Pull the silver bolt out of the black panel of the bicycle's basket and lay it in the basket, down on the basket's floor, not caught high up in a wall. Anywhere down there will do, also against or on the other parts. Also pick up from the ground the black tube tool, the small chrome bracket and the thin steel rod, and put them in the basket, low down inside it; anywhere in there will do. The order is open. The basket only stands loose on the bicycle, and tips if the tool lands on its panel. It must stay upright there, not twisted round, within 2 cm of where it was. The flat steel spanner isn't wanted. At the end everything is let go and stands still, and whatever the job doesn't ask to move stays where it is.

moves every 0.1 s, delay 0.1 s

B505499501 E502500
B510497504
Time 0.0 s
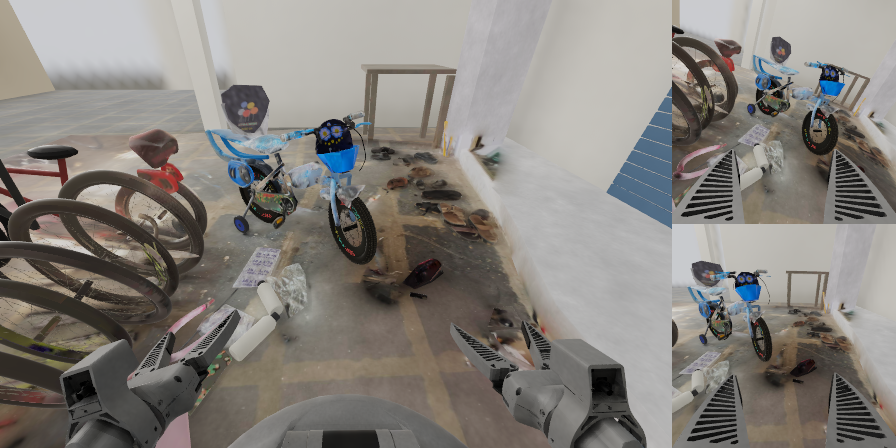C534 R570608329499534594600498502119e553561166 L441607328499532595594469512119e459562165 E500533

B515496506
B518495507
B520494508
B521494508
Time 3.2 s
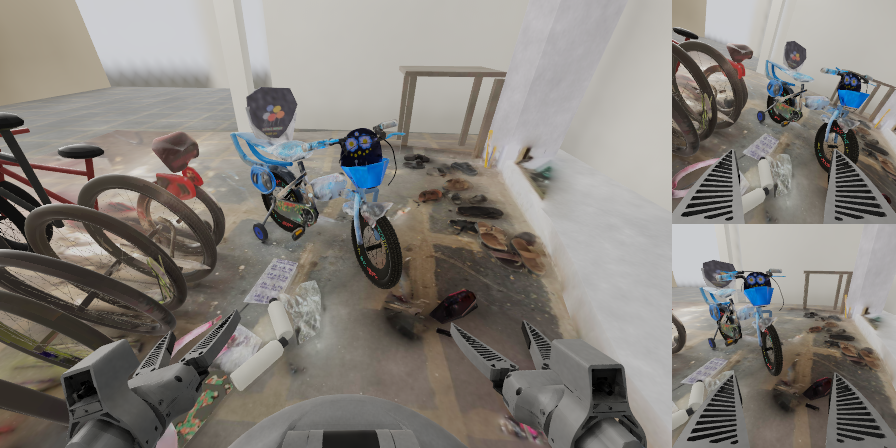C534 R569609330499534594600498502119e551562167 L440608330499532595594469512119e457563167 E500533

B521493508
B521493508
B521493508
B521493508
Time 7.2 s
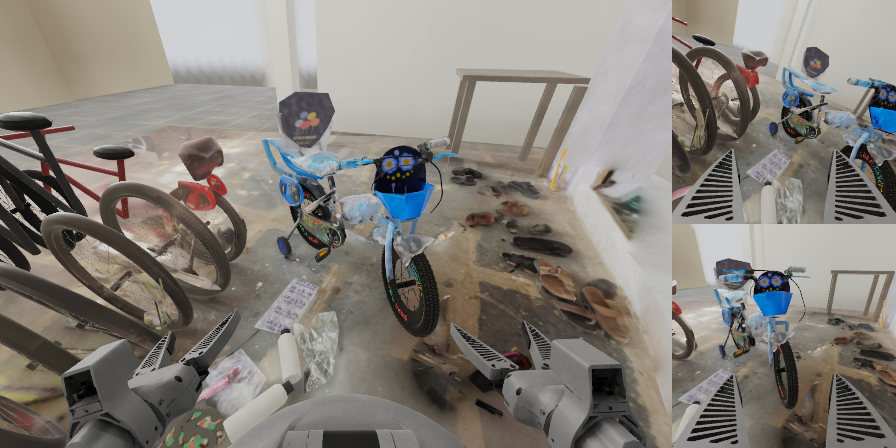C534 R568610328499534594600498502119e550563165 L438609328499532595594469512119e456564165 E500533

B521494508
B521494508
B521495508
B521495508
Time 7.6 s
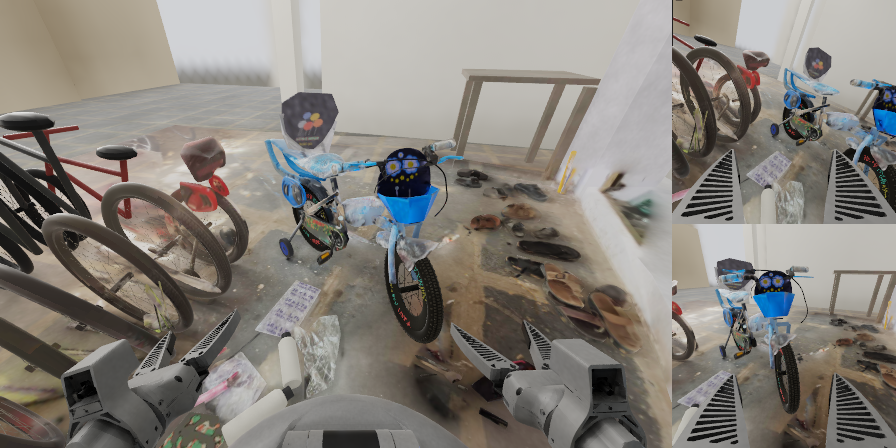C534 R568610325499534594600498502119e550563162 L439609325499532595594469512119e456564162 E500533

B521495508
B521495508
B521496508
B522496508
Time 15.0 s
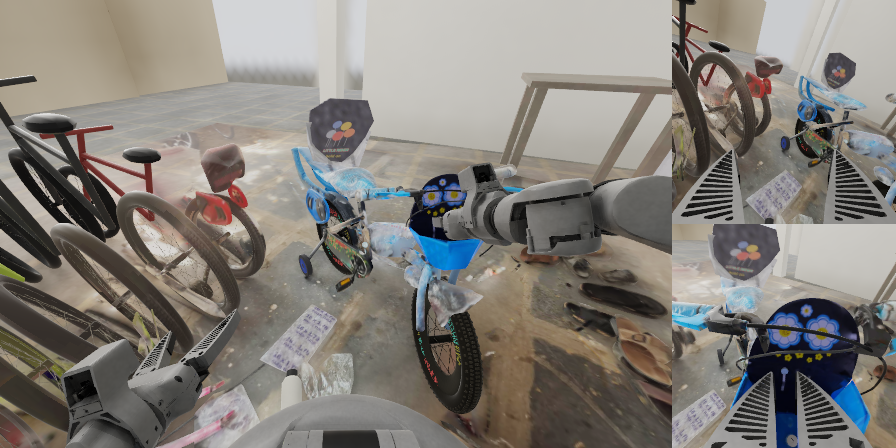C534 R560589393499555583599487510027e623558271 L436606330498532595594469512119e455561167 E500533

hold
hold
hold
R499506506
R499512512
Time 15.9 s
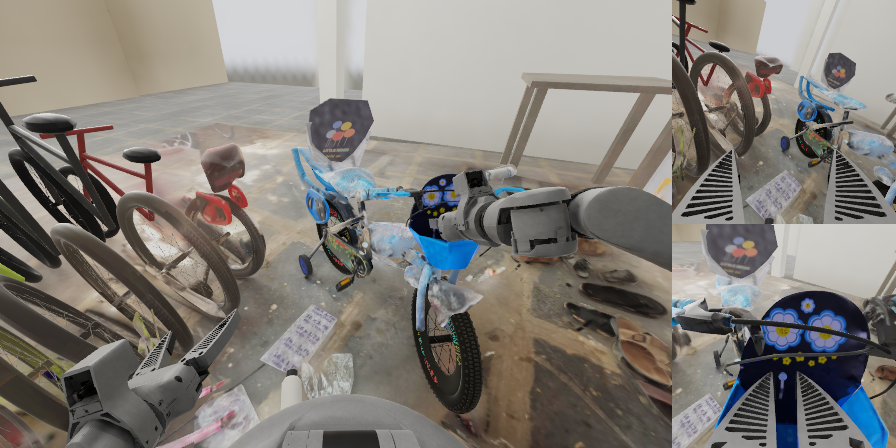C534 R561595400499555583599488509027e621563274 L436606330498532595594469512119e455561167 E500533

R498506506500500500495
R498502502500500500495
hold
hold
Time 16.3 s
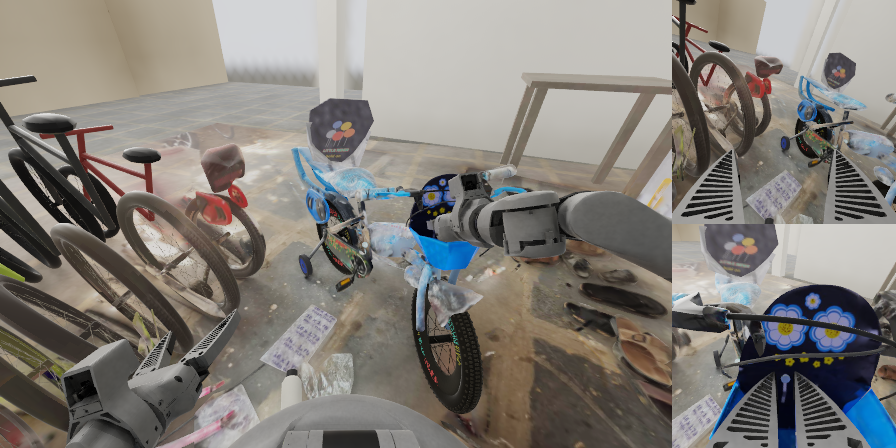C534 R560597402499555583599488509021e619565275 L436606330498532595594469512119e455561167 E500533

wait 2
R501500500500500500495
R501500500500500500495
R501500500500500500494
R500500500500500500495
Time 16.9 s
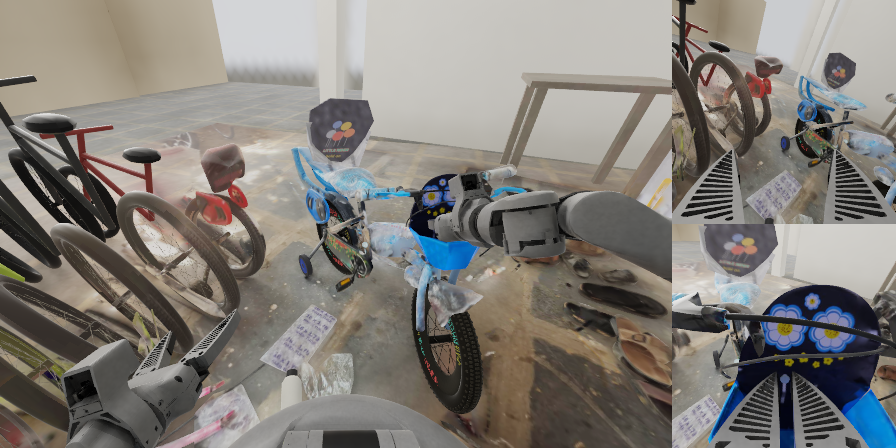C534 R560597402499555583599488509015e619565275 L436606330498532595594469512119e455561167 E500533

R500500500500500500495
R500500500500500500495
R500500500500500500495
R500500500500500500495
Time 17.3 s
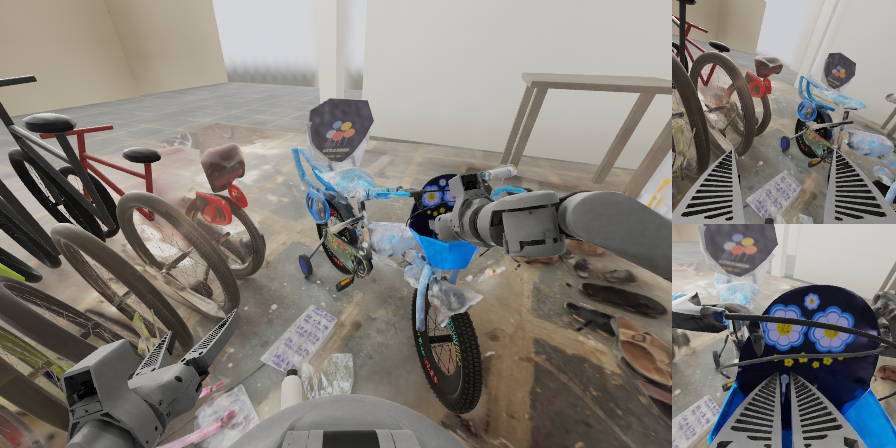C534 R560597402499555583599488509010e619565275 L436606330498532595594469512119e455561167 E500533

R500500500500500500507
R500499494
R500497489
R500497486
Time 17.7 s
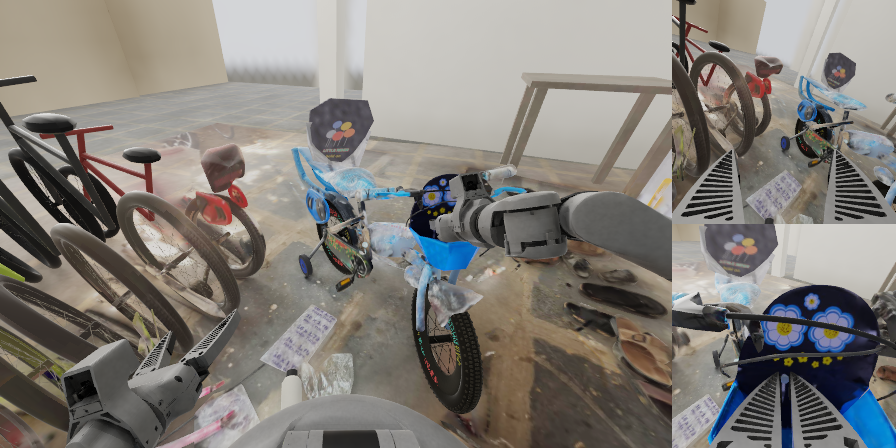C534 R561596401499555584599487509010e620564274 L436606330498532595594469512119e455561167 E500533

R500497487
R500498489
R500499493e500503495
R500499494e499504496
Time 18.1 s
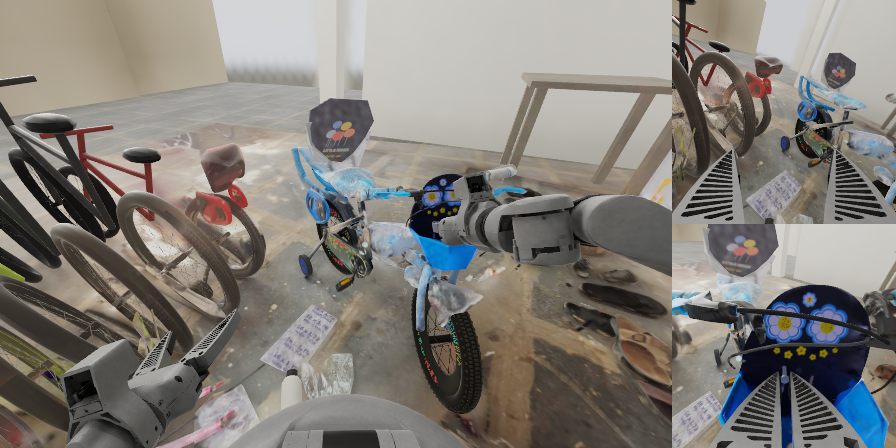C534 R561595397499555584599487509010e622562271 L436606330498532595594469512119e455561167 E500533

R498503493
R498502493
R500500493
R500499493
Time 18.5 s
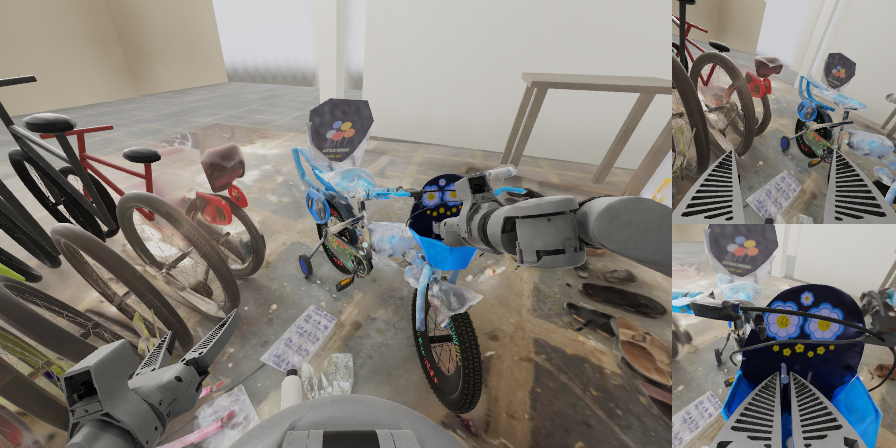C534 R561595395499555584599487509010e622563270 L436606330498532595594469512119e455561167 E500533

R500498494
R500499496
Re499504498
Re498505499
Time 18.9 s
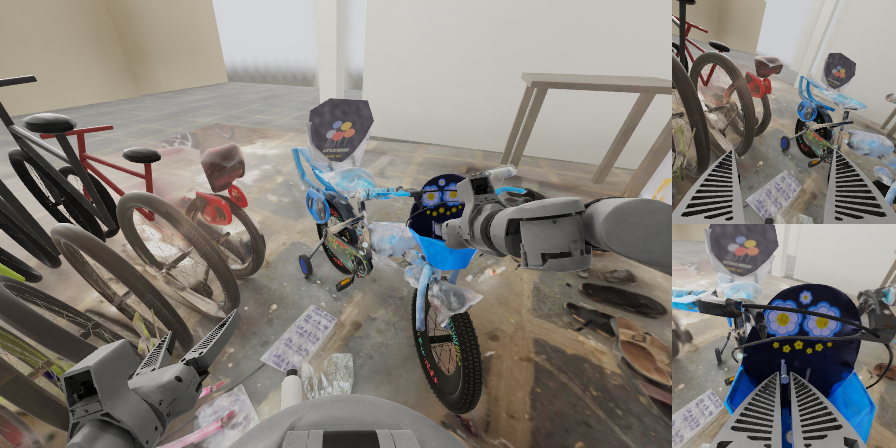C534 R561594394499555584599487509010e623562269 L436606330498532595594469512119e455561167 E500533

R498503498
hold
hold
hold
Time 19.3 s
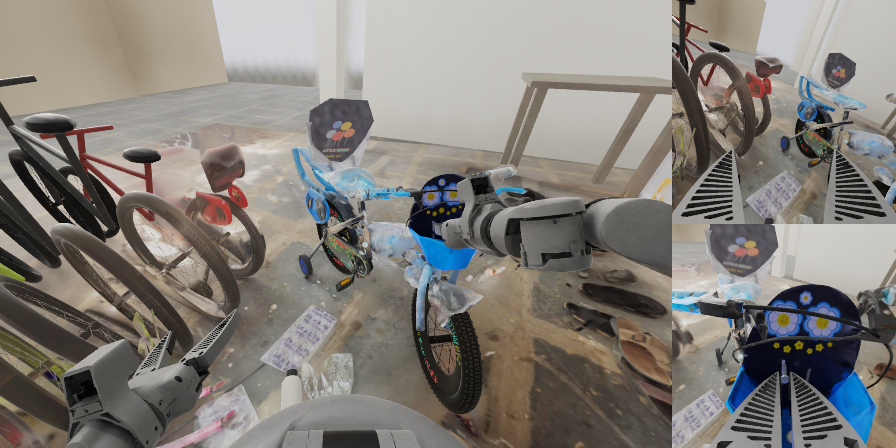C534 R561594393499555584599488509010e622563269 L436606330498532595594469512119e455561167 E500533

hold
R500500499497498500500
R501501498493496499500
R504498498490495498500
R504496498489494498500
R504493499488493498500
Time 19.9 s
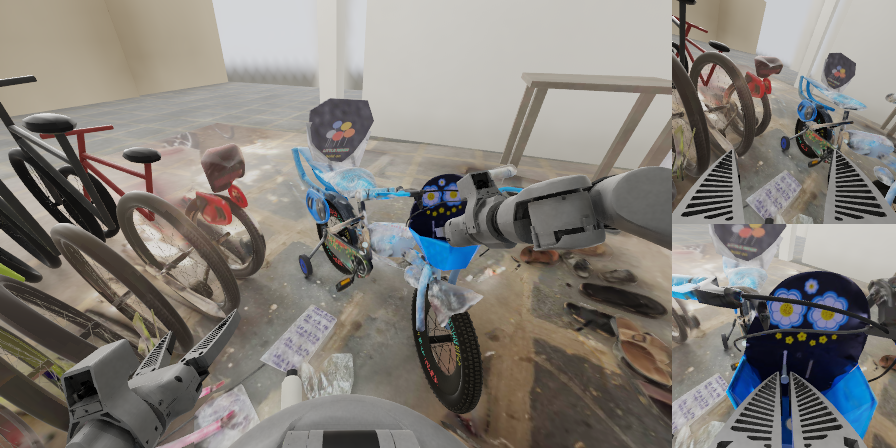C534 R561596391495565576598488516010e622560274 L436606330498532595594469512119e455561167 E500533

R504494499488493498500
R505492501489494498500
R504495500488494499500e493477528
R503495502489494499500e493476526
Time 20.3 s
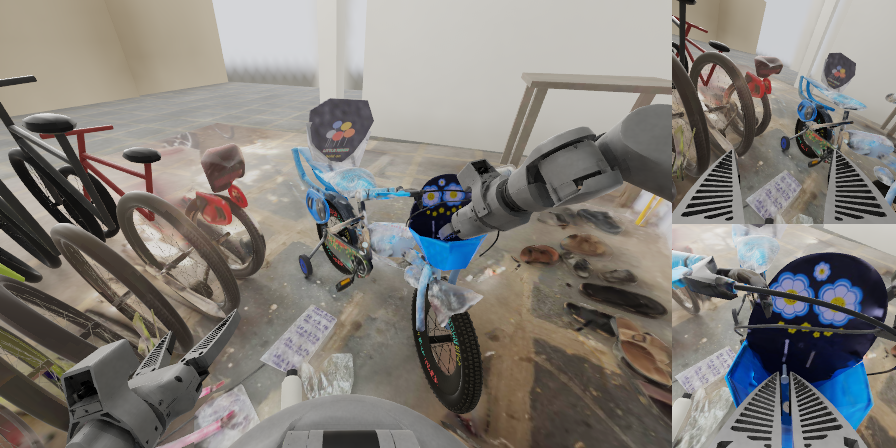C534 R563599388491579560596490528010e619555284 L436606330498532595594469512119e455561167 E500533

R504490505491495500500
R502496503491495501500
R501502500490495501500
R499507499490496501500e495474516
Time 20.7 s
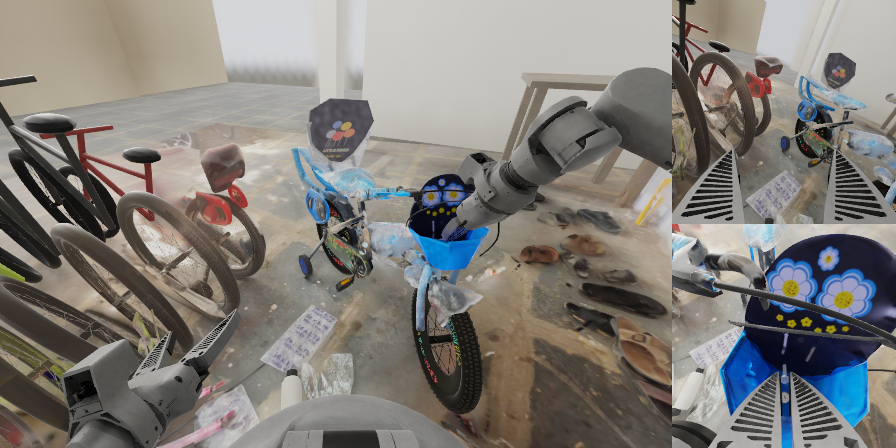C534 R565599388488587548594494535010e615550293 L436606330498532595594469512119e455561167 E500533

R500504502491497501500
R504491508497499501500
R502490509499499501500
R502502502496498501500
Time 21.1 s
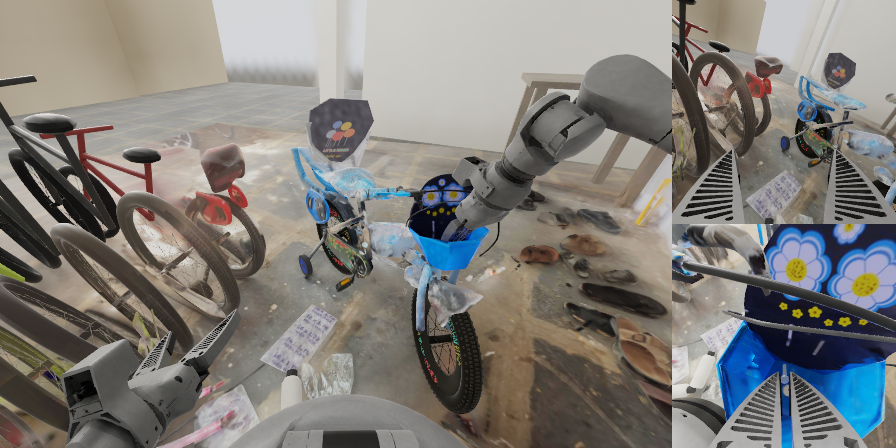C534 R564604387484593534592501540010e614539298 L436606330498532595594469512119e455561167 E500533

R502501502496498501500e498477506
R501495505498499501500
R499493508
R500500503498499500500e497488504
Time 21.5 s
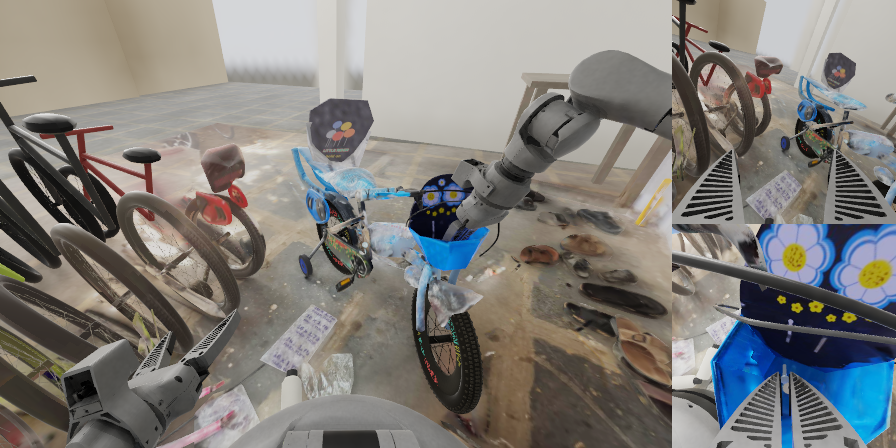C534 R565606387482594529591505541010e613533300 L436606330498532595594469512119e455561167 E500533

R501505499497498500500e496486505
R500495506499499500500
R500499505498499500500
R500502501
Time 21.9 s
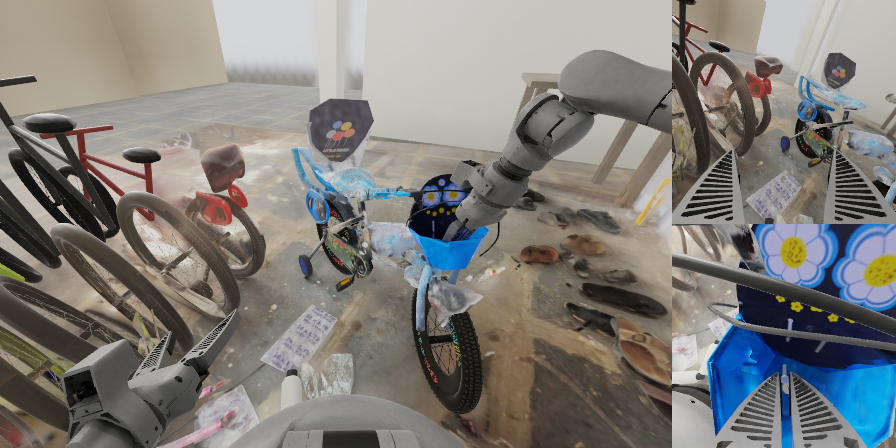C534 R565608387482595524590507542010e612530301 L436606330498532595594469512119e455561167 E500533

R499498502
R500498501500500500514
R501499500500500500511
R501500500500500500506
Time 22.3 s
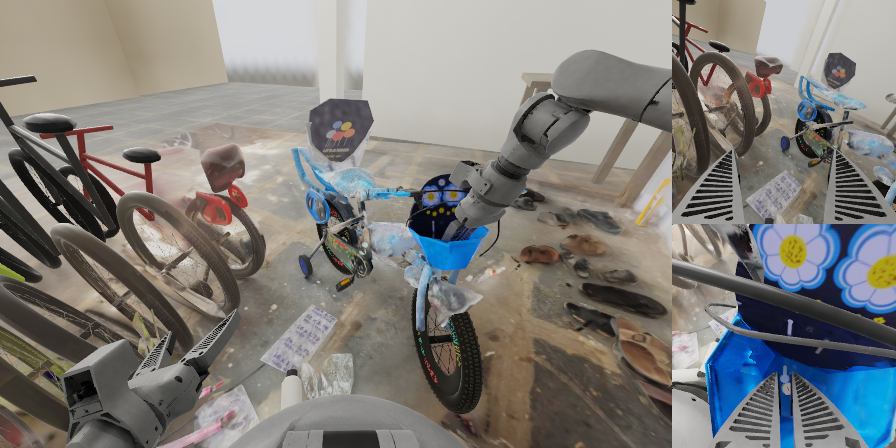C534 R565608387482596523590507543018e610529303 L436606330498532595594469512119e455561167 E500533

hold
hold
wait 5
R501488499
R502476499
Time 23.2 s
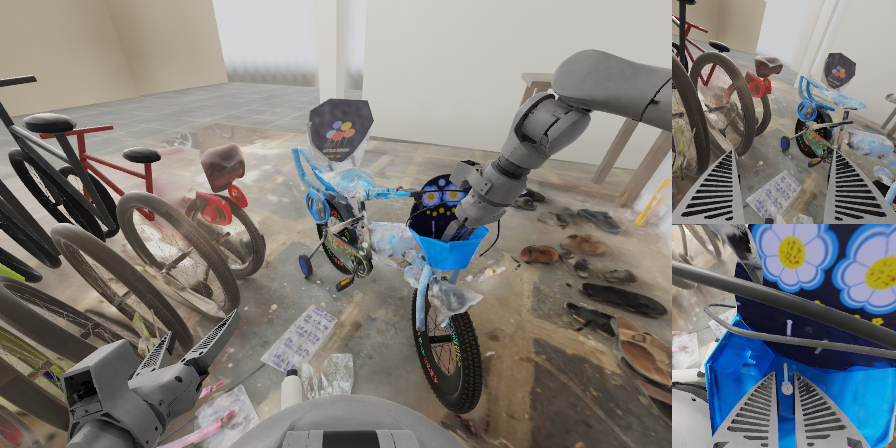C534 R566608387482596522590507543021e610527302 L436606330498532595594469512119e455561167 E500533

R500460503
R500453504
R499448503
R498446502
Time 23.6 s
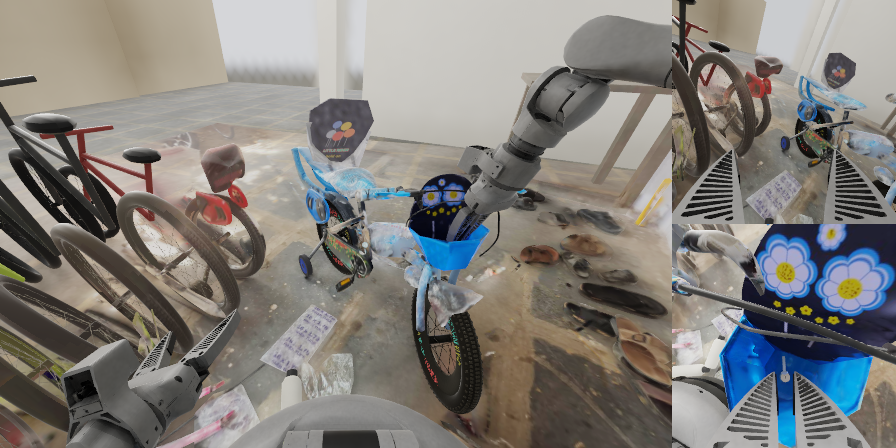C534 R567599385482596521590507542021e611518302 L436606330498532595594469512119e455561167 E500533

R507451490503497500500
R516456478504495498500
R526466467504494497500
R530474462504493496500
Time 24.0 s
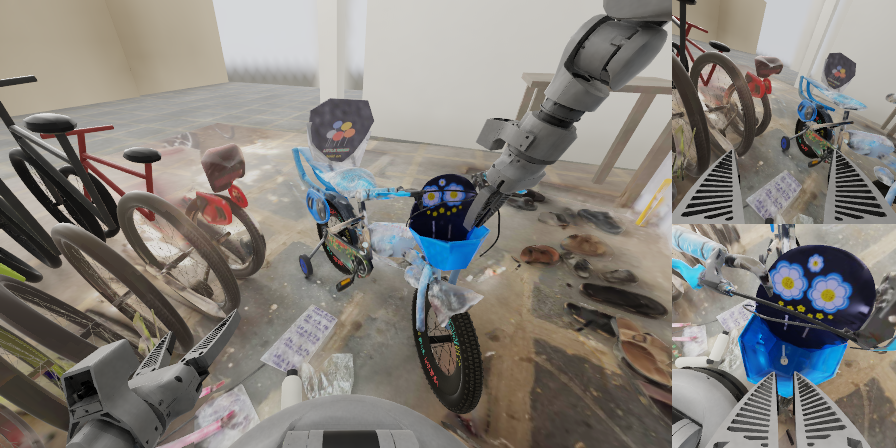C534 R573583377483596521588505546021e614503293 L436606330498532595594469512119e455561167 E500533

R527496461501493496500
R523515462498492495500
R517537465495493494500
R511548470494494495500
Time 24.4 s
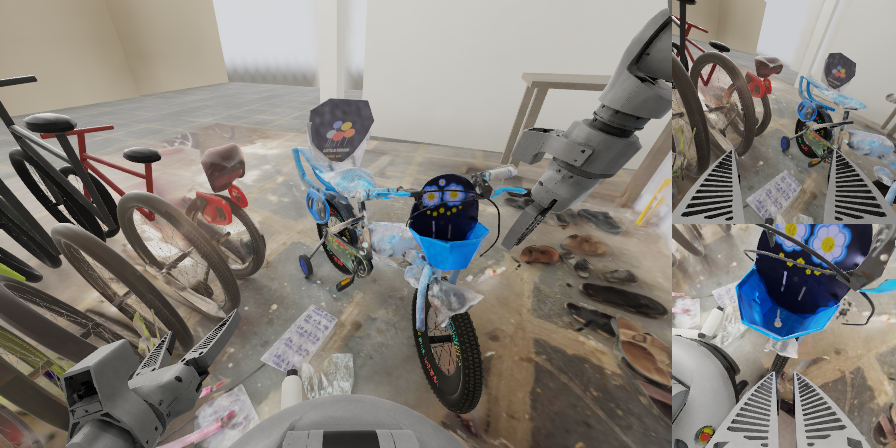C534 R585586361489598518583499555021e621502280 L436606330498532595594469512119e455561167 E500533

R512556473493495494500e503509497
R510558472492495495500e501505501
R508553476493494495500
R510555476493494494500
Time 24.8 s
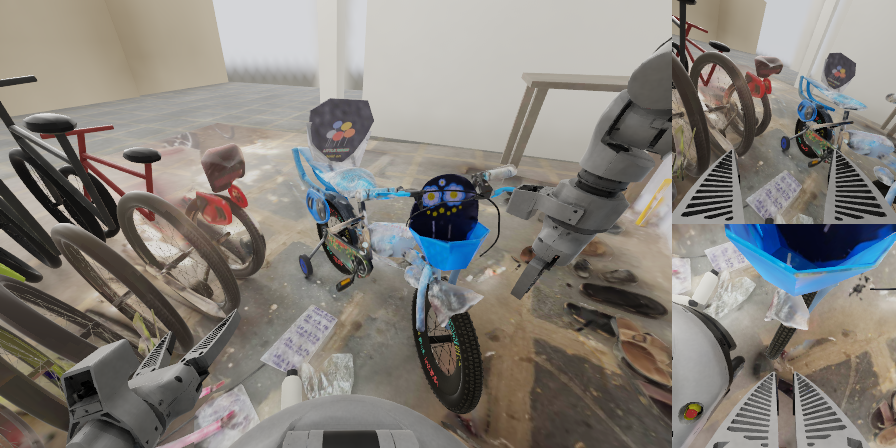C534 R591608349497600506579499561021e623506278 L436606330498532595594469512119e455561167 E500533

R511559473493495494500
R511560472493495495500
R510561472494495496505e497512511
R510561473494495496505e497514511
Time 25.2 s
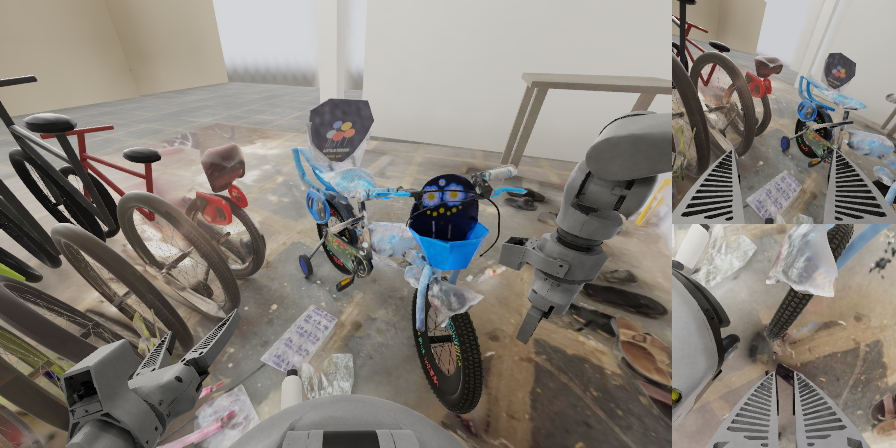C534 R596632338505600497575499566021e623512281 L436606330498532595594469512119e455561167 E500533

R508558476496495497500
R510561475497495498500
R510562473498495500500
R509562473499496501500
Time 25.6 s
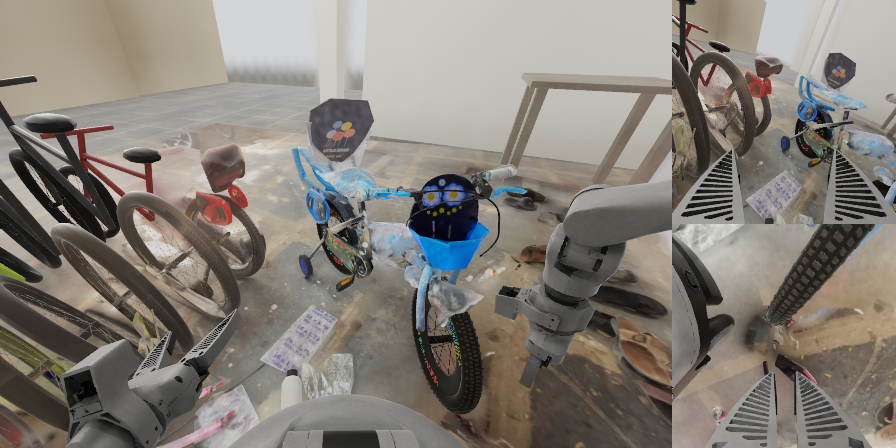C534 R601655328510599492570499572025e623520283 L436606330498532595594469512119e455561167 E500533

R509562475501496502500e507537484
R509563475502496503500e507539480
R508565469501498505500
R508564472502497505500
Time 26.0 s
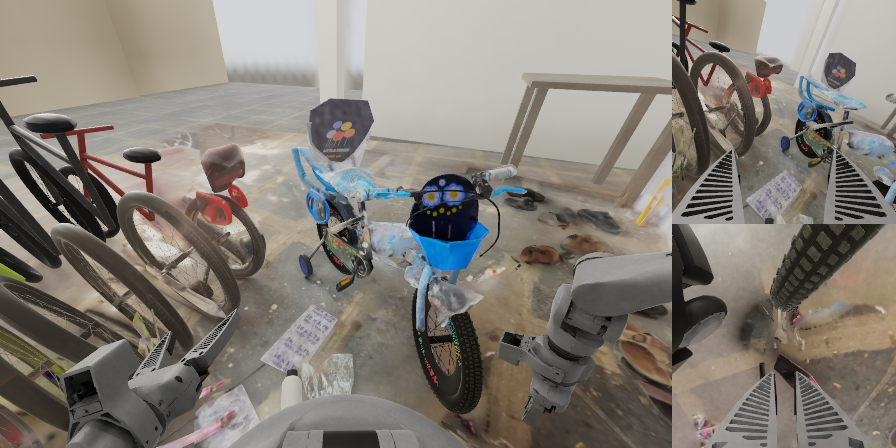C534 R606680320508600495565499576025e625533279 L436606330498532595594469512119e455561167 E500533

R507564476502497504500
R505564479502497504500
R502559486502497503500e492537501
R501554488501498502500e490538501
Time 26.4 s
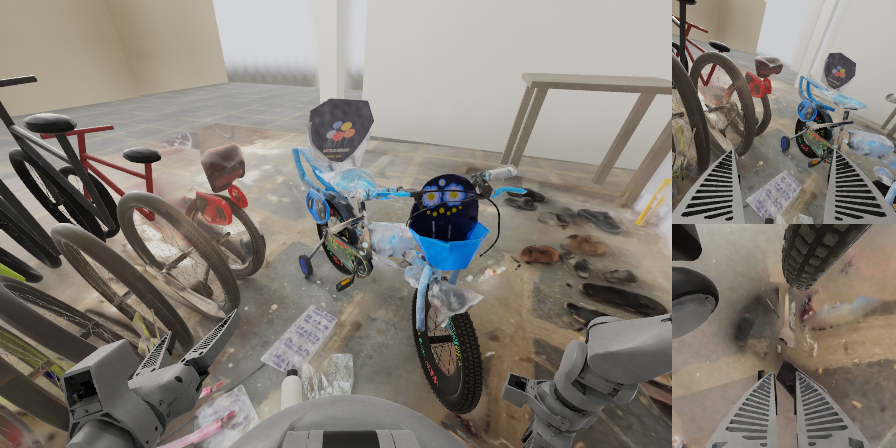C534 R609704313502600499562500579025e624545278 L436606330498532595594469512119e455561167 E500533

R500553486
R497553490500498501500
R493551496
R492550497500499502500
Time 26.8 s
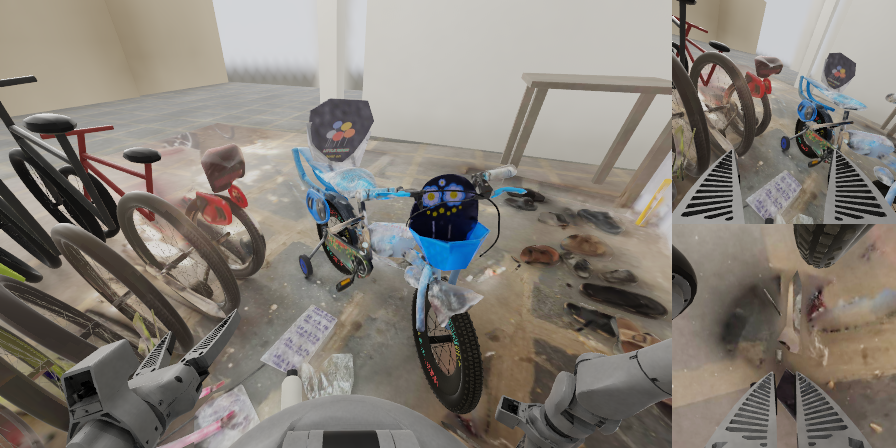C534 R610724311501600500560499580025e619559280 L436606330498532595594469512119e455561167 E500533

R492541497
R492532496
R493517499
R494506500e498508494
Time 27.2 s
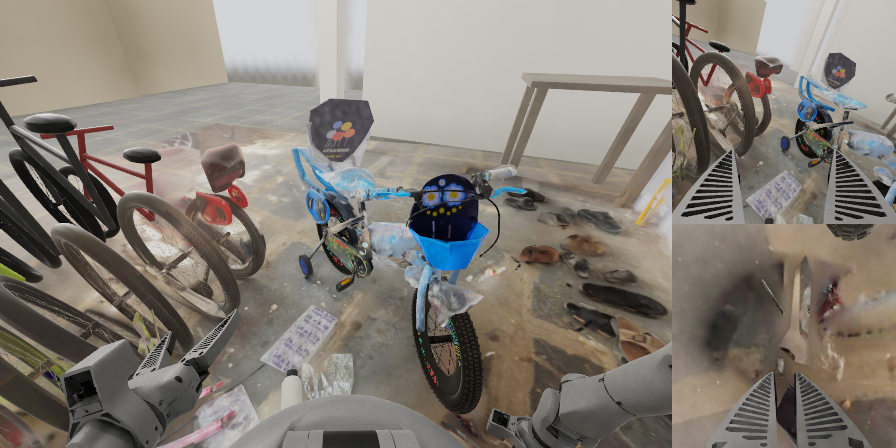C534 R609737311501600500559500580025e611572280 L436606330498532595594469512119e455561167 E500533

R495501503e501503495
R501501496
R500501498
hold
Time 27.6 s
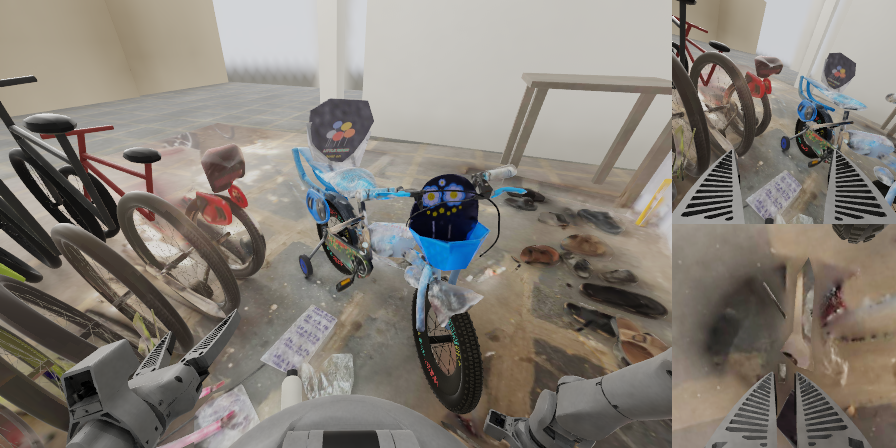C534 R608739311500600500559500580025e611574279 L436606330498532595594469512119e455561167 E500533

R499500502
R498500502
R498500502
hold
hold
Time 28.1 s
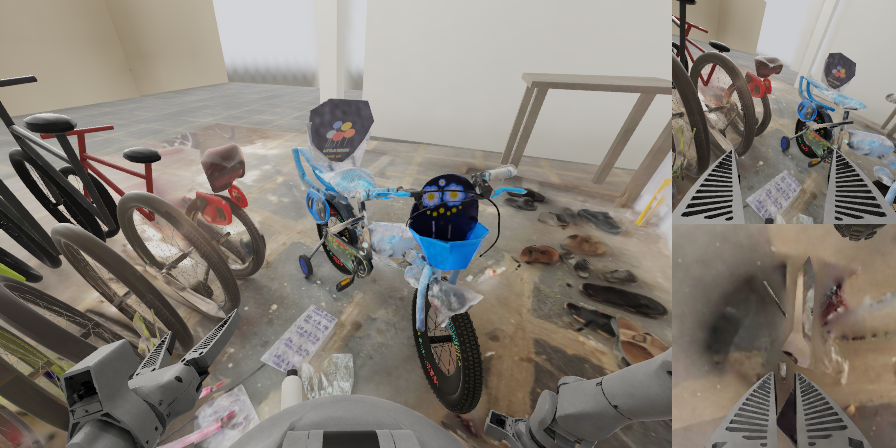C534 R608739311500600500560500580025e611574279 L436606330498532595594469512119e455561167 E500533

hold
R499502500
R499504499
R499505499501501500500
R499505499
R500505499
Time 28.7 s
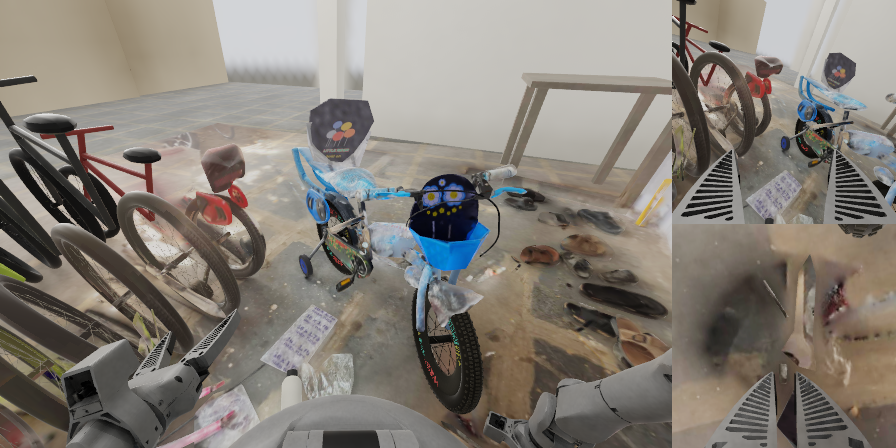C534 R607740310500600500560500580025e610575279 L436606330498532595594469512119e455561167 E500533

R500505500500501500500
R500505500
R499506500
R499506499
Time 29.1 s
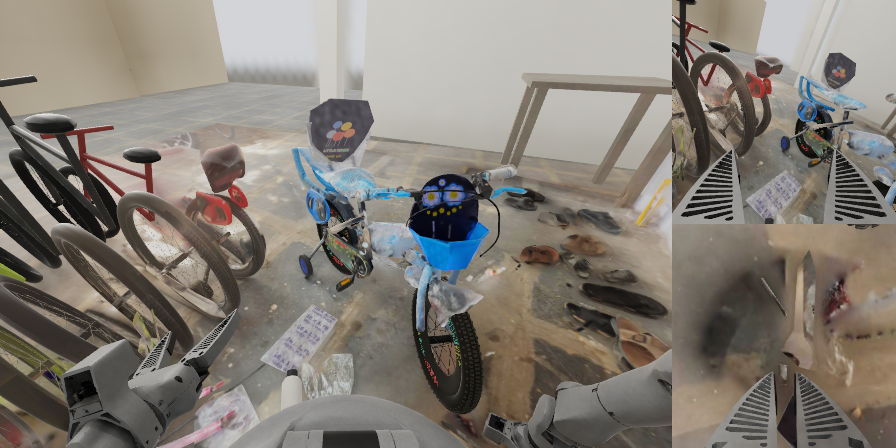C534 R608742310500600500561500579025e609577278 L436606330498532595594469512119e455561167 E500533

R499505499
R499505499500501501500
R499504500
R499504499
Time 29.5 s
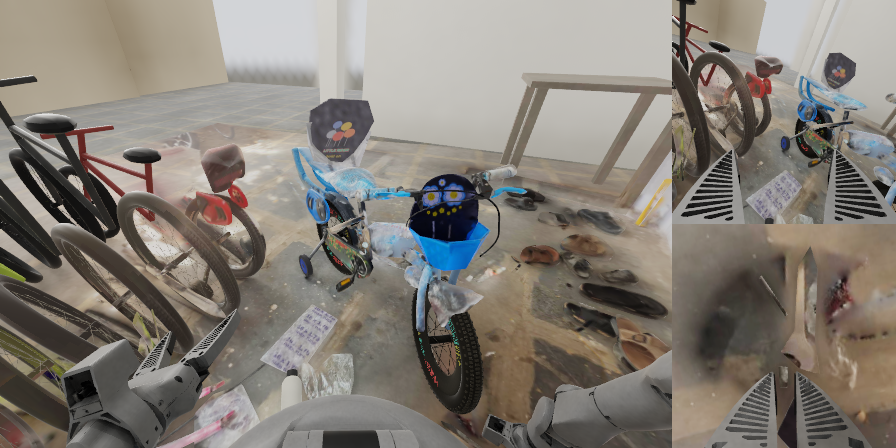C534 R608744310499600500562500579025e607579277 L436606330498532595594469512119e455561167 E500533

R499504500
R499504500
R499503500
R499502500
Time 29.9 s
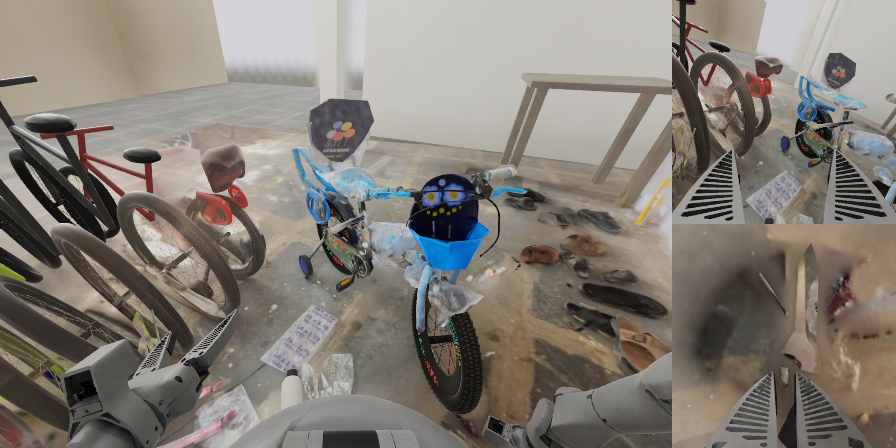C534 R608746310499600500562500579025e606581277 L436606330498532595594469512119e455561167 E500533

R499502501
hold
hold
R499501500
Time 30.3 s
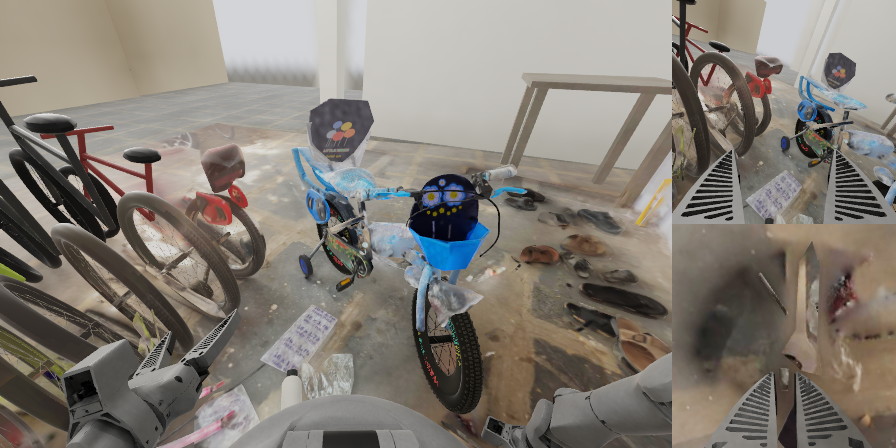C534 R608746310499600500562500579025e605582277 L436606330498532595594469512119e455561167 E500533

hold
hold
R500501501
hold
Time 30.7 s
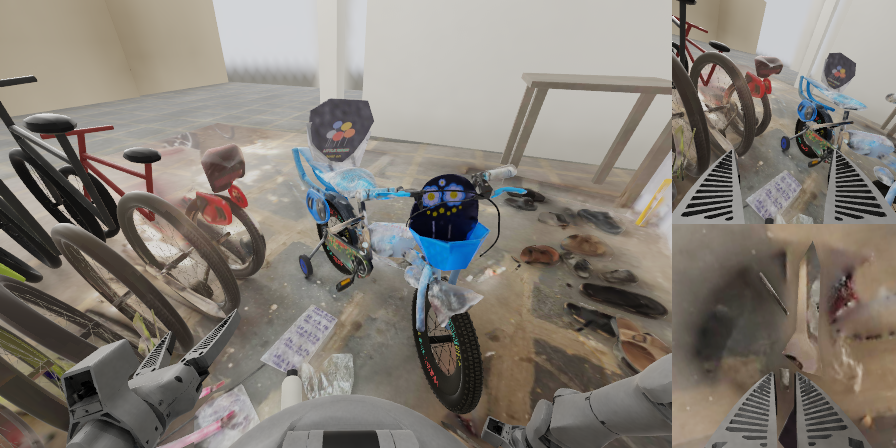C534 R608746310499600500562500579025e605582277 L436606330498532595594469512119e455561167 E500533

R500501500
R500501500
R500502500
hold
